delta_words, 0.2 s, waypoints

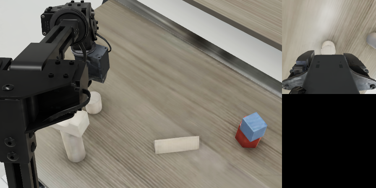R -89 537 469, 1 100 0, -38 0 -92, 51. Camera 595, 0 76 65, 100 0 0

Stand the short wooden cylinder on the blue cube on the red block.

R right 4 down 8 away 1 cw 1 open 1
